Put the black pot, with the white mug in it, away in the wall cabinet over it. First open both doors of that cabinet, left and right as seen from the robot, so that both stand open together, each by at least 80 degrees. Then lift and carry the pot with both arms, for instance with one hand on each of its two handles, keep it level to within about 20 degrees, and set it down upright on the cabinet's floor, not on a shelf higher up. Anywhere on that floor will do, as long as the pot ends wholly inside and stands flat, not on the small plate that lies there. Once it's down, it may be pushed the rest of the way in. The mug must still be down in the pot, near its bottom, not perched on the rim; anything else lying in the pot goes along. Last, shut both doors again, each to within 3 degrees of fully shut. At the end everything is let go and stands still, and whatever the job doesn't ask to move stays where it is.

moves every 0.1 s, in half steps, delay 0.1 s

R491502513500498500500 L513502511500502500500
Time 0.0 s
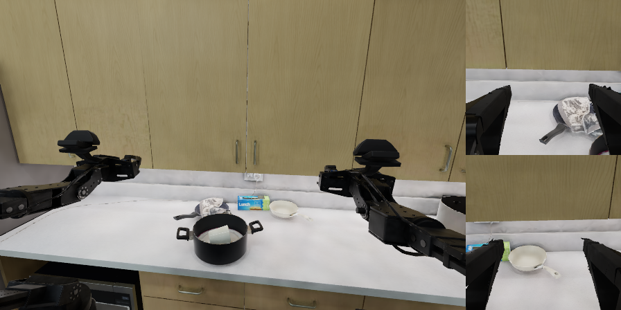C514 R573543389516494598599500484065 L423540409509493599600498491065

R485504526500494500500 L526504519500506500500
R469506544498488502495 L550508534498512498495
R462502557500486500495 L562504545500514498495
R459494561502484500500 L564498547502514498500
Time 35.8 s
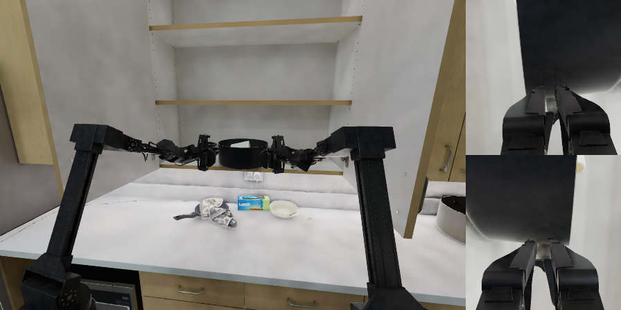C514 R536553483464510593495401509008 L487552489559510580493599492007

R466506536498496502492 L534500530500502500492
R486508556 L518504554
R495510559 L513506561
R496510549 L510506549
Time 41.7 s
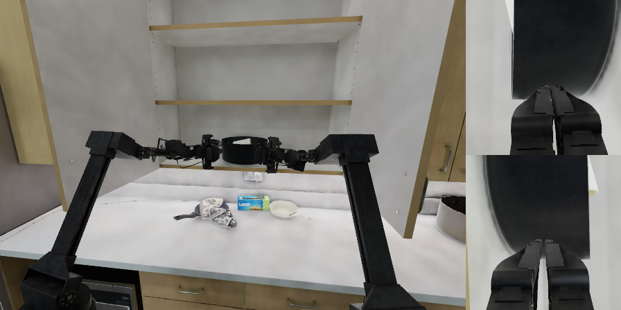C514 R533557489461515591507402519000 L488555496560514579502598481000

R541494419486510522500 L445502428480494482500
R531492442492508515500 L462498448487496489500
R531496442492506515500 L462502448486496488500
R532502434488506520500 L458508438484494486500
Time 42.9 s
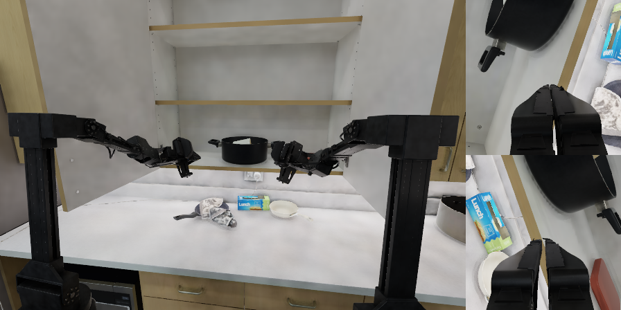C514 R542557455464522591539415536000 L467556466557521579529585456000

R538526427486508520500 L446530436480494486500
R532522444489506513500 L456524453485496492500
R534524444489508513500 L458528451485496492500
R532530434486508518500 L455532443482494488500
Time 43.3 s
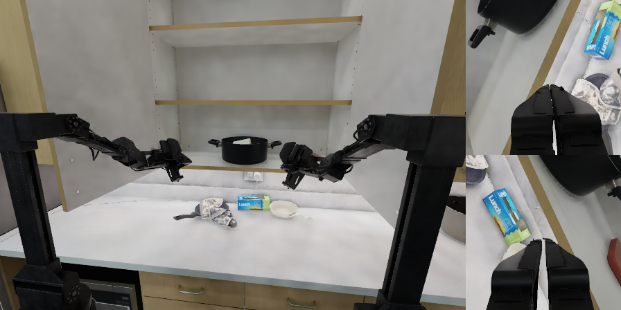C514 R546559444465524591548422539000 L460557457557524579537578450000

R537532425484510520500 L446536434480494486500
R534526444488508514500 L458532451485496490500
R532528444488508514500 L458532451485496492500
R531532436486508516500 L455536443481494490500
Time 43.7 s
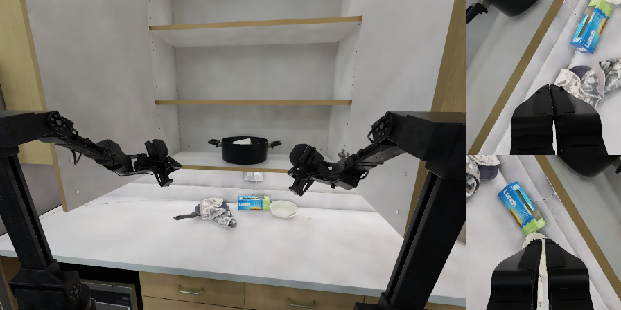C514 R551561433466526590557429542000 L452559448556526579545571445000

R535534425484508520500 L448538434478492486500
R530530444488506514500 L458534451483494490500
R530532444486508514500 L460536450485496490500
R531534436484508516500 L457540443480494488500
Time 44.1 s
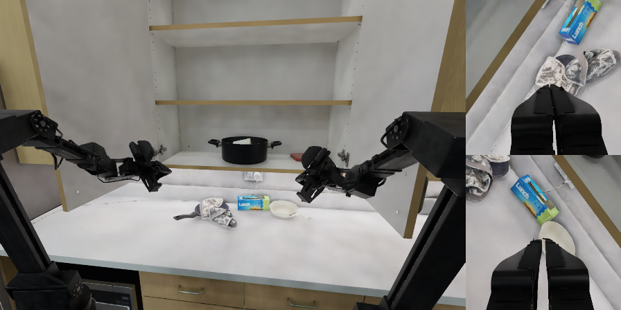C514 R554563422466528590565438544000 L444562439555528579552562441000

R535536425484510518500 L448540434478492486500
R532534444488508514500 L460536450483496490500
R527536442486508514500 L460538448483496490500
R526538434484508518500 L459540440478494488500
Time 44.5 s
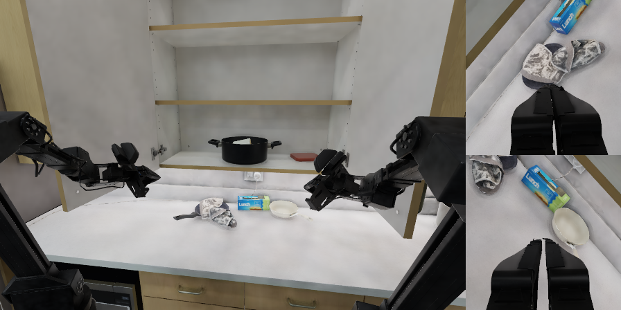C514 R559565411467530590572447544000 L437564429554531578558554439000

R533540426482510520500 L450540433478492486500
R528536444486508516500 L462536450483494490500
R525536443486508514500 L462538448482494488500
R526538434484510518500 L459542442478494484500
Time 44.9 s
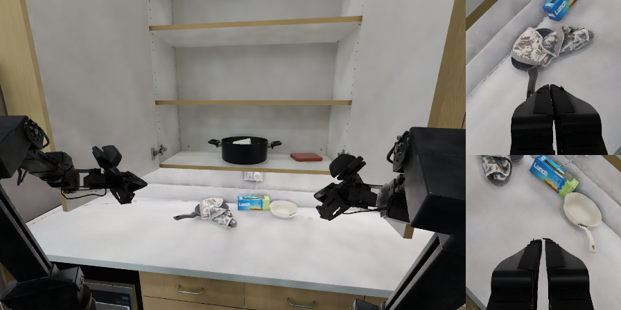C514 R563568400468532589578456544000 L429567420553534578564545437000

R533540426482512520500 L448542434476492483500
R528536444484510516500 L462536450482494488500
R528536444486508516500 L464538452484494488500
R529540438484508520500 L461542446482494484500
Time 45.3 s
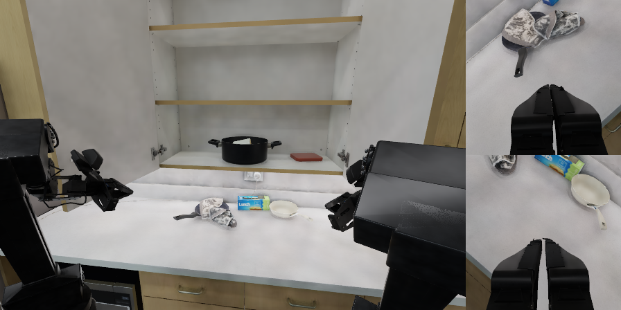C514 R567571390469535589584465543000 L421570411552537577569535437000

R540542431484512522500 L449544440480492482500
R540542429485512524500 L447544440480492480500
R540542429485510524500 L449546440480492480500
R538540433487510524500 L451544441482492480500
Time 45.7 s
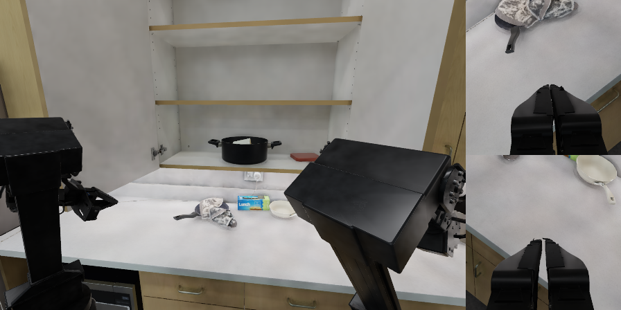C514 R573575378471538588588475540000 L412574402550540577574525438000

R540540433489510523500 L449544444484492480500
R542538433489510523500 L447542444484492480500
R544536432491510523500 L443540446485492480500
R558528447494508521500 L437532461490494483500
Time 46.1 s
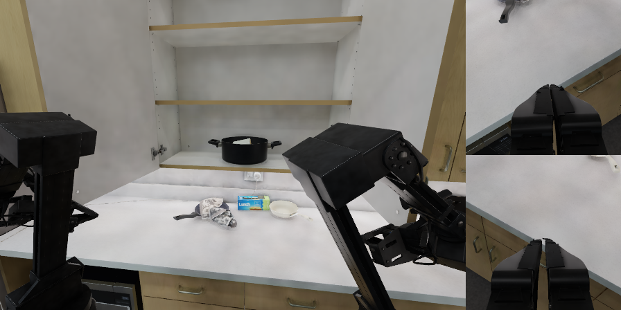C514 R581581367472541587592487536000 L401580392549543576580512441000

R569522458496508517500 L431526476492496487500
R576518465498506514500 L428522486495498489500
R554514478499504510500 L453518491497498490500
R556512481501504510500 L453516495499500492500
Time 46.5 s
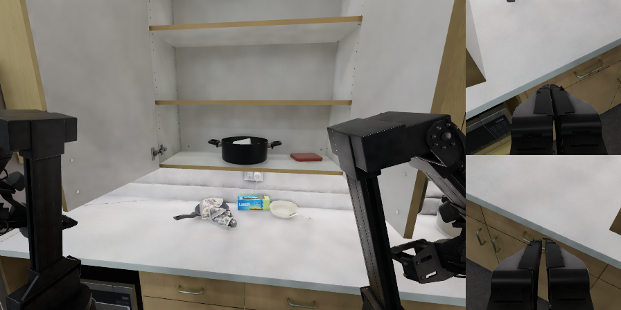C514 R592584360473542587594494533000 L389583388549545575582505444000

R566512482501504508500 L442516501501500492500
R582512480503504510500 L428518502501498490500
R561510485503504508500 L448516500501498492500
R560502493503502508500 L449506510501500492500
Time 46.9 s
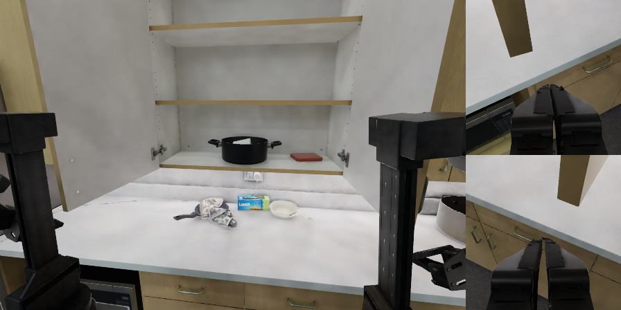C514 R603585357473541587595497531000 L378584389549544576583503444000

R569494502503500506500 L444496521501504492500
R571490506503498506500 L441494525501504492500
R563480523505494505500 L454486540503508492500
R557472540505490507500 L466476554505512491500
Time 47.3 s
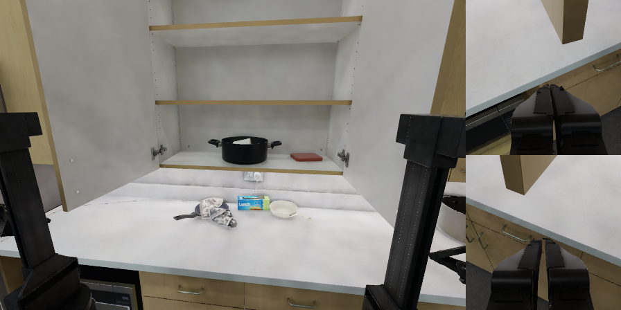C514 R614584357472540587595498531000 L369583391549543576583502445000

R541474537505490505500 L480480551503512494500
R522476546507490505500 L504480554505514493500
R506474554507488505500 L523478560505514491500
R500476552507490505500 L529480557505514491500
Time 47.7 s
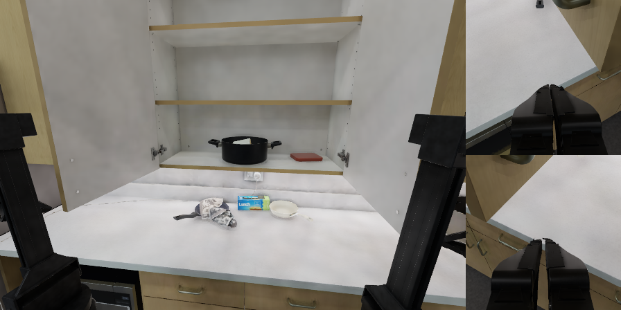C514 R621578365466538586593499538000 L364577401555541573580502440000

R486480554507488505500 L541486554505516493500
R479482557507486505500 L548488551505516493500
R462490551505486505500 L559496537503516494500
R447498543502486504500 L565504524502514496500
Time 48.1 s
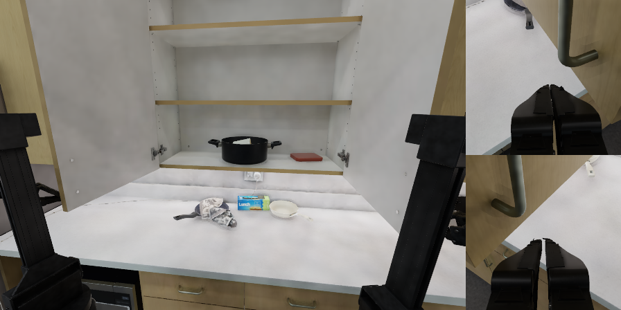C514 R619574373459535584590499544000 L370573409561538570575501434000

R438502534502490504500 L572508510502510496500
R427504531500490504500 L581506503502510496500
R417502530500490504500 L595504499502512498500
R413502528502494504500 L602504494502512498500
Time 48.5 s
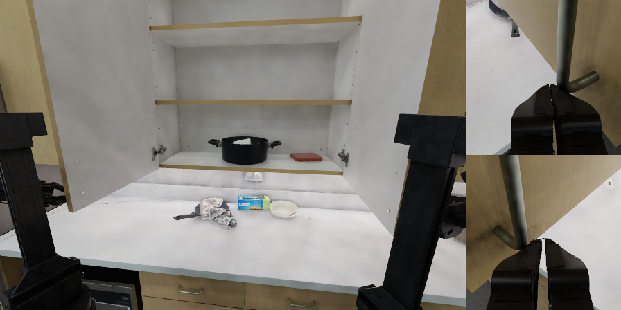C514 R608573381452535581586498551000 L381573411565537566571500430000

R428504519 L590502495504510496500
R436508518500500504500 L588504496502508496500
R434508520 L588508492502504496500
R428510523499498506500 L591510489
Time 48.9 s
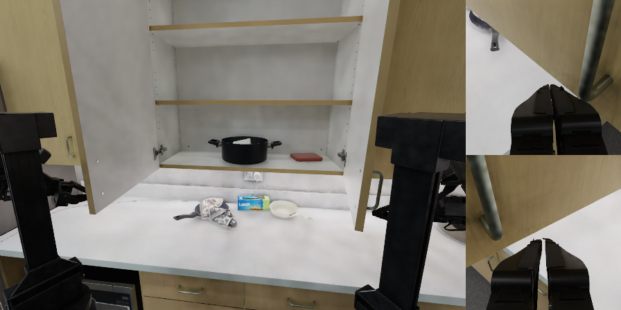C514 R595572385450534580584497554000 L396572411568537564568501427000

R450508516 L570510492500504496500
R452510518499500506500 L570512496500506496500
R446510522 L576512499498504496500
R433510530 L589514500498504496500
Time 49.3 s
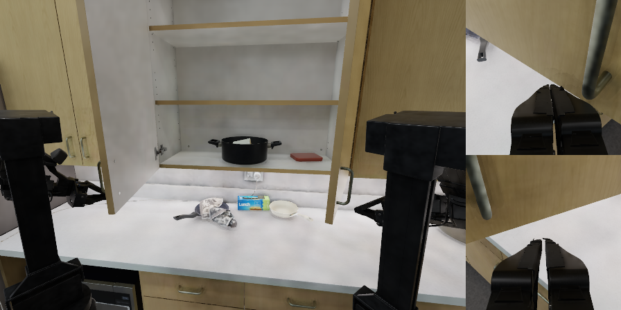C514 R585572389449534579584497555000 L407572410568536564568503426000

R450510522497498506500 L572512499497506494500
R452510524499500506500 L573514501497506494500
R449512530499502506500 L575514507495502495500
R438512536499502506500 L588516508495504495500
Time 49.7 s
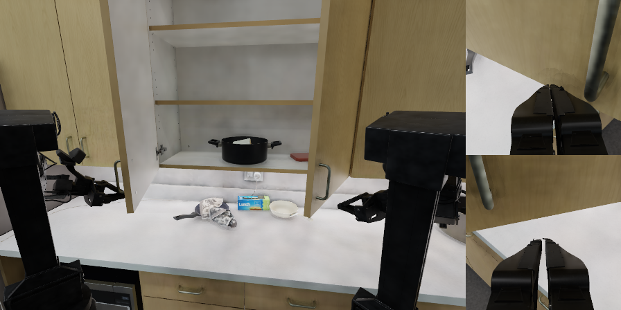C514 R575571394448533579583497556000 L420572411569536563566503425000

R455512527499502506500 L569516504495504495500
R457512529499506506500 L569516508497504494500
R456512537499508508500 L572516514
R445512543501506508500 L585518518495500495500
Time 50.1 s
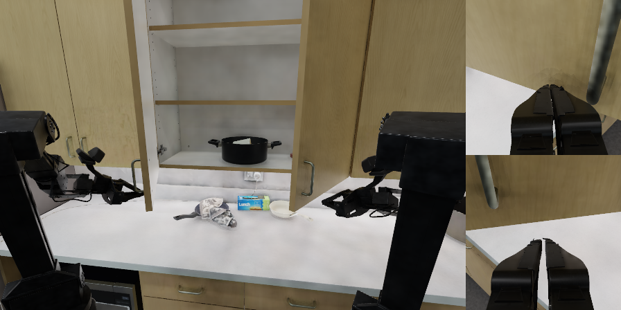C514 R567571400449532580584497554000 L432571414570534563566503425000

R457516531499506506500 L564518513496500496500
R464516534499508506500 L566518514497500494500
R463518541499510506500 L567518522497496494500
R451520548499508506500 L578520527497494494500
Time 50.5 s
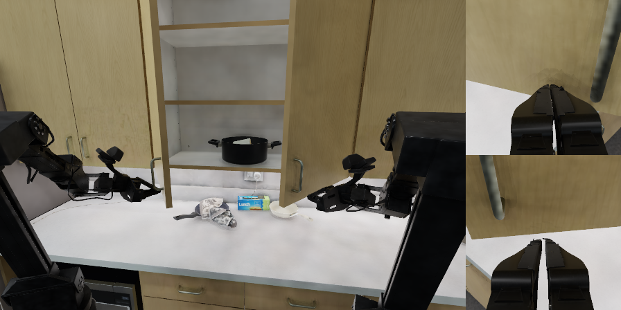C514 R558570407451528583586497551000 L443570418570532564567503426000

R464520534499506506500 L559524519496496496500
R468518540499508506500 L559526521498496496500
R472516550500510504500 L560526533498494496500
R461514559500510504500 L571526538497494494500
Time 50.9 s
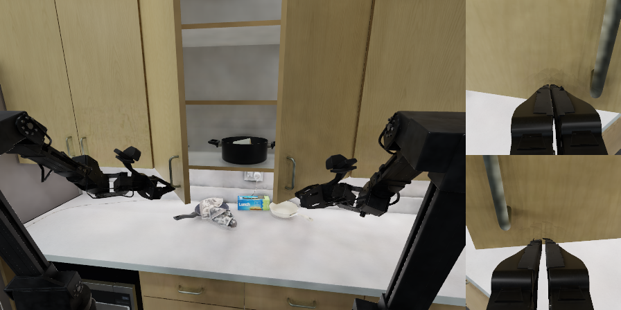C514 R551571414454526585588499548000 L454570422568528567570502428000

R461512565502510504500 L574520546500494496500
R466512568503510506500 L574520550500492496500
R466512568503510506500 L572520550500492496500
R468512570502508504500 L569520554500492496500
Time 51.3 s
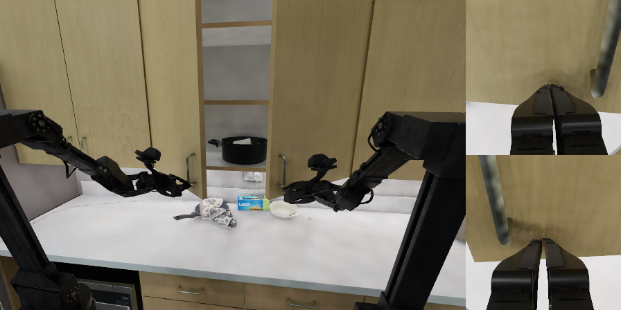C514 R544572425458522588590499544000 L466570431566524572573501432000

R470510572502508504500 L565520557502492496500
R472512572502508504500 L563520559502494496500
R480512553500506504500 L547520543
R484510552502504502500 L544520545502498500500
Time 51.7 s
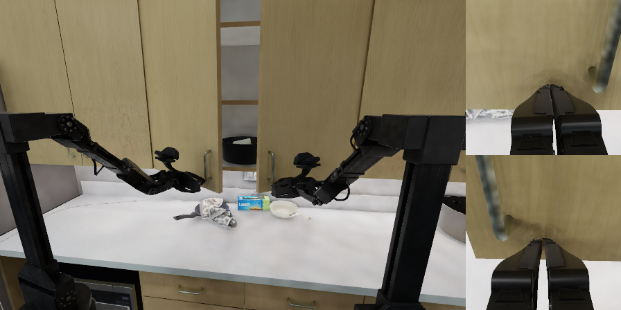C514 R538572436461519590592500540000 L476570441563519575577499436000

R483508562504504502500 L547520555504496502500
R480510573504504502500 L556520562504496500500
R484510554 L543520543
R488510556502504502500 L542520547502500500500
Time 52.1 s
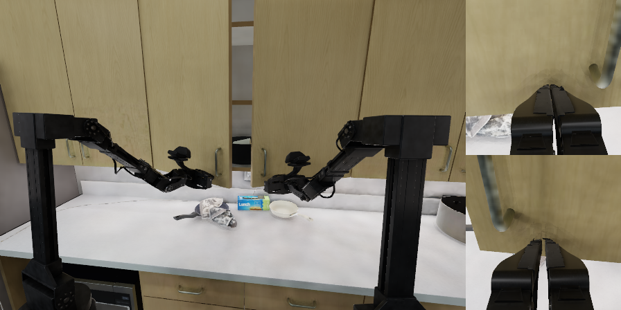C514 R535572446463516592593500538000 L483570450561516578579499439000

R490510566504504502500 L543518557504500502500
R487508574504504502500 L546518567504498502500
R490506556 L538520548
R495508557504502500500 L534518550504500502500
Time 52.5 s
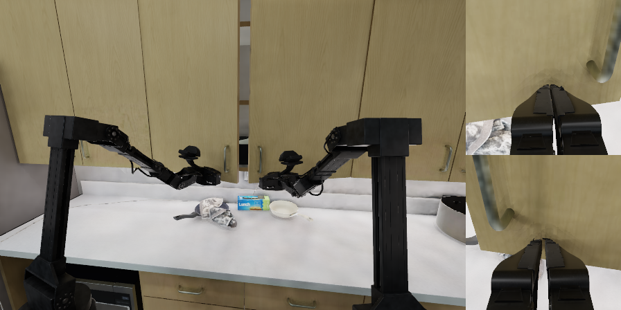C514 R532572456465513593593501536000 L489570461559513580580499441000

R496508565506502499500 L535518560506500501500
R497506573506504499500 L536518568506500501500
R496506555 L530516551
R496504549504502500500 L525516545504500502500
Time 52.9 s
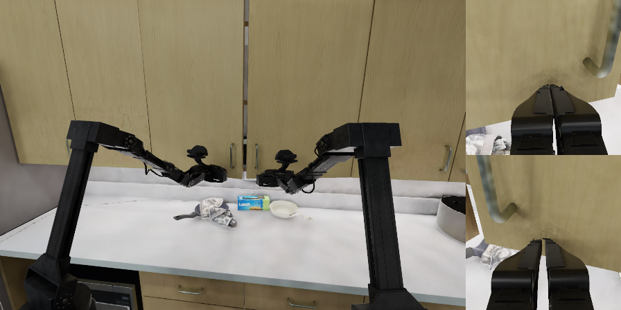C514 R532573467466510594594501534000 L494570471558509581581499442000

R499504546 L521516544
R501502544504502500500 L521514540504500502500
R502502538 L516514534
R502502532504502500500 L513514529
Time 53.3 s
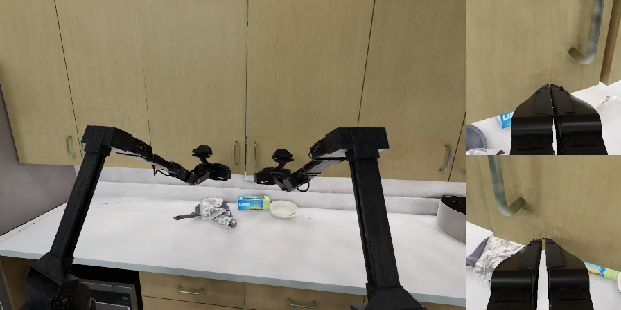C514 R531573474467508594594500533000 L497570479557507582582499443000

R501504526 L511514523502500502500
R502506520 L508514515
R502504518 L506512515
R502502518 L506512515
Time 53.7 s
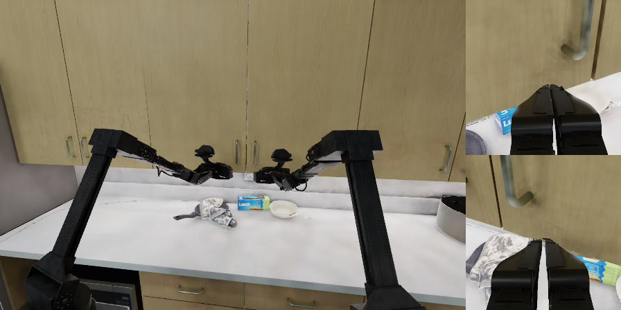C514 R531573478467507594595500533000 L499570483557506582582499443000

R504502520502500500500 L506512515
R504502520 L506512515502500504500
R506502515 L503514512
R507504509 L503512506
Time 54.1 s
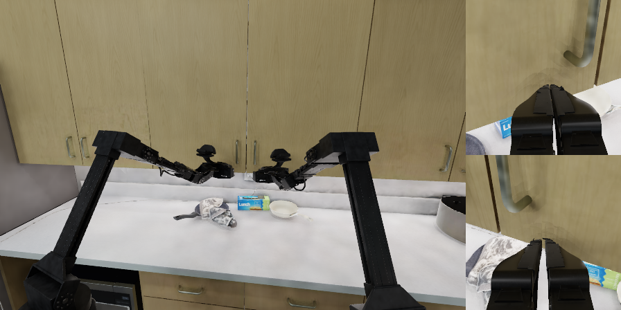C514 R530573480467506594594500533000 L500570485557505582582498443000

R509502505 L500510502
R509502505 L502512502
R509502505 L500512502
R509500505 L500512502
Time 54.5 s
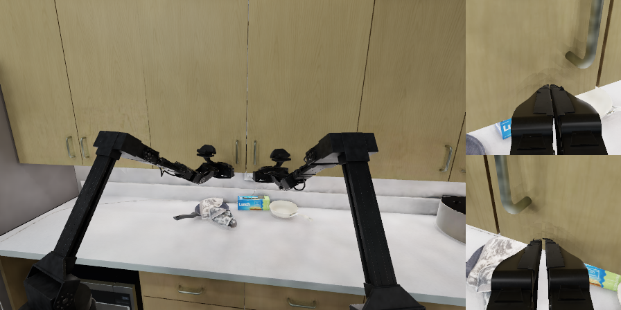C514 R530573481467506594594500533000 L500571486557505582582498443000

R506504503 L500508500
R506500503 L500504500
R504500502
R504500502
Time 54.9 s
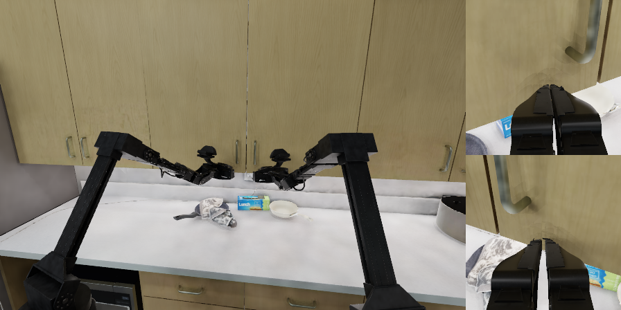C514 R530573481467506594594500533000 L500572486557506582582500443000

R506500501
R504500500
R502498500
hold
hold
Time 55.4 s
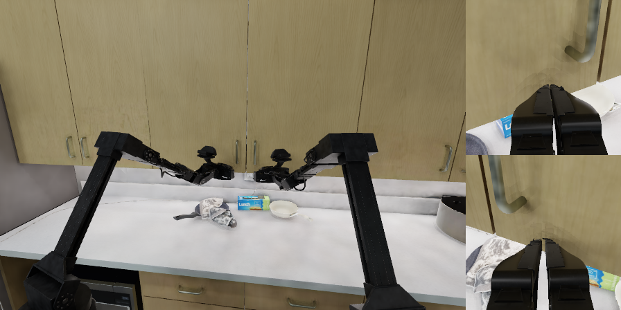C514 R531573481467506594594499533000 L500572486557506582582500443000

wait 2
R504494483502500500514 L490496487500500498514
R508490469500500500507 L483492472500500498507
R514478446500500502512 L470476453500500500512
R519466435500502502507 L463452444504500500508
R517466444502502500506 L468452453504500498506
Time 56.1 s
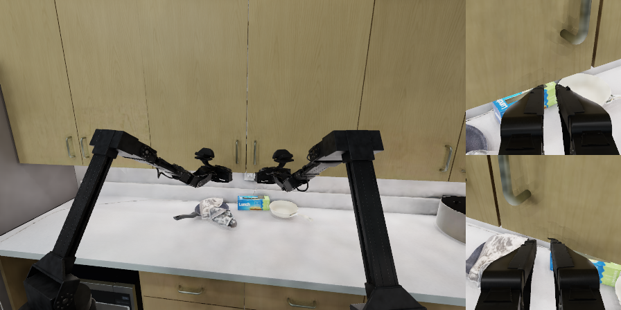C514 R532572476467506594594500533012 L497573481558507581582500442012

R519462441500500500515 L464450452502500498515
R521456435500500500514 L463444444502500498514
R521458441500500500514 L464446450502500498514
R516468452500500500507 L471456461500500498507
